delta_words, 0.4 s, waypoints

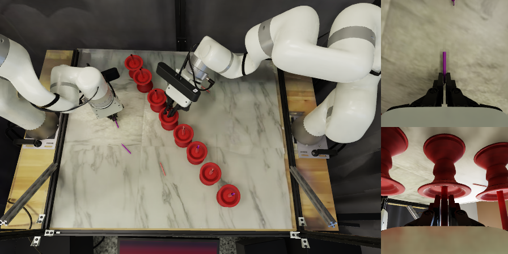R -52 851 370, -52 61 -60, 75 0 -66, 11. L -278 926 383, -1 100 0, -90 -1 -44, 4. Camera 947, 3 94 35, 100 -3 0

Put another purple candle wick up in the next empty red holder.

R right 0 close 3 L right 3 up 47 away 1 tipright 1 close 3
